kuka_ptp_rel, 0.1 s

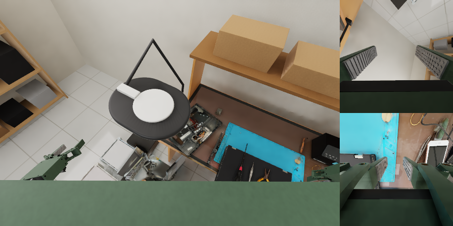R joints 73 -42 90 100 42 -80 -146, 242 -708 94, 1 -8 -100, -45 -89 6, 39. L joints -46 -16 156 -140 82 79 49, 374 434 230, 84 -1 -54, -15 96 -25, 85. Torso joints 319. Base. Camera 117 0 866, 56 0 -83, 0 -100 1

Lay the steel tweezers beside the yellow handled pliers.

R: PTP_REL {A1 -0.07, A2 -1.26, A3 4.04, A4 -4.26, A5 0.94, A6 -0.01, A7 -0.03}
R: GRIP(39.8)
